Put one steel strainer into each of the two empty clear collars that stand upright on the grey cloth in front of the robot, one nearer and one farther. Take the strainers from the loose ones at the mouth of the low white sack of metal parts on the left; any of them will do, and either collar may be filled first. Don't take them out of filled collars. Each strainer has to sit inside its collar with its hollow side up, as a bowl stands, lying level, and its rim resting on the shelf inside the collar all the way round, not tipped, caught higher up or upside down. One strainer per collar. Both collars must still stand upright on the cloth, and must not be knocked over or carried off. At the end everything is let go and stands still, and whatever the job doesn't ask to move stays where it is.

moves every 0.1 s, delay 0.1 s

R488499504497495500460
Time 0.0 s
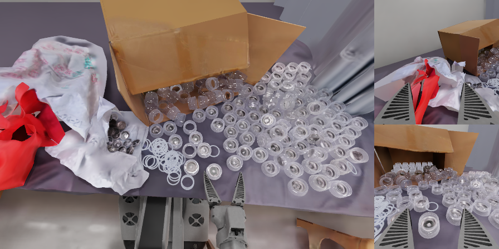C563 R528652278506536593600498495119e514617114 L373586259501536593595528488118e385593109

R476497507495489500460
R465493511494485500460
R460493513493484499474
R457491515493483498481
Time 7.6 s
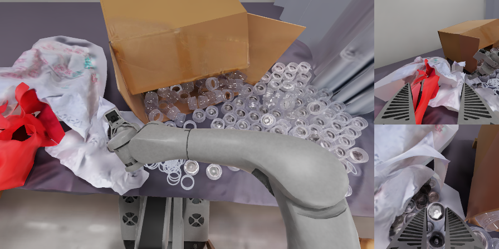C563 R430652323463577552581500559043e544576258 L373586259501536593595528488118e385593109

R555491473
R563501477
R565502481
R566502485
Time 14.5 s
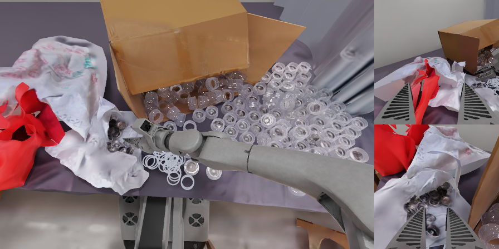C563 R433652318424554535541499591048e565572244 L373586259501536593595528488118e385593109

R468518511500494501500e473523520
R473516509500495500500e477523515
R483517506499497499500
R488514505499498499500
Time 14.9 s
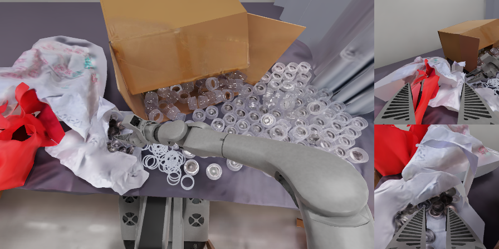C563 R421657323420553529534499594048e555579252 L373586259501536593595528488118e385593109

R493507503
R497502501
hold
R499498500
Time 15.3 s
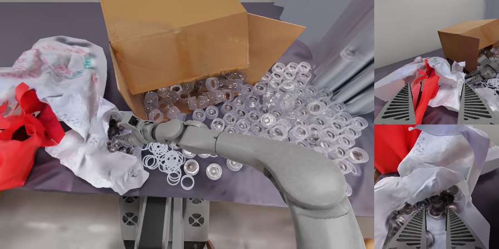C563 R419660324420554528533500595048e552582254 L373586259501536593595528488118e385593109

R499498500
hold
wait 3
R498501501
R496501503500501500500
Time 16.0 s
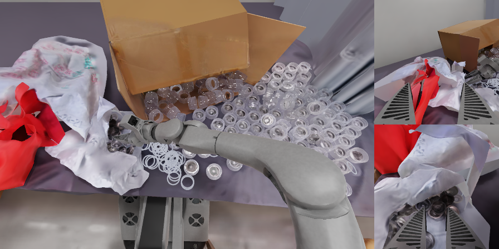C563 R418660324420553528532500595048e552582254 L373586259501536593595528488118e385593109

R496502504
R496502504500502500500
R496502505
R496502504
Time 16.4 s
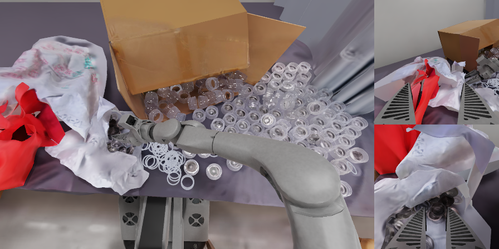C563 R416660325420553529533499594048e550582255 L373586259501536593595528488118e385593109

R496503504500502500500
R496503504
R496503503
R496503504
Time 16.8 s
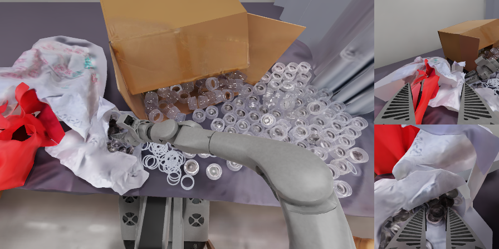C563 R415661326421553530534498594048e549583256 L373586259501536593595528488118e385593109

R496503504499502501500
R496503503
R496503503
R495503504
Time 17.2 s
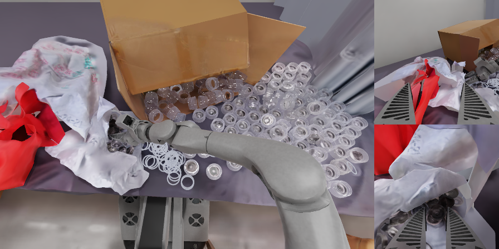C563 R413662326421553530535499594048e548584257 L373586259501536593595528488118e385593109

R495503504
R495503504
R496501503
R498500504
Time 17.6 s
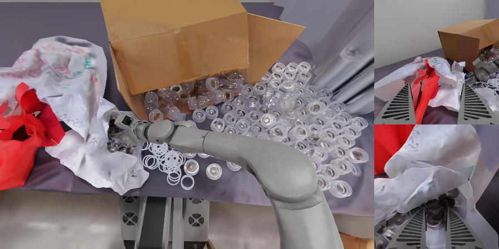C563 R412664327421553530535499594048e546585257 L373586259501536593595528488118e385593109

R500499505
R500500505
R500501503
R499500502500500501495
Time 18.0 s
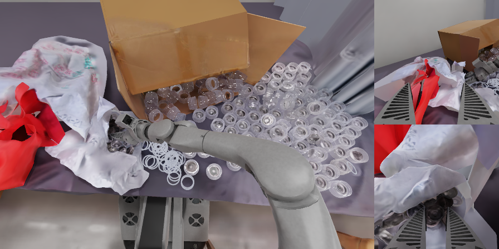C563 R412665329421553531536499593048e545586257 L373586259501536593595528488118e385593109

R499499501500500500495
R499499500500500500494
R500499501500500500494
R500499501500500500495
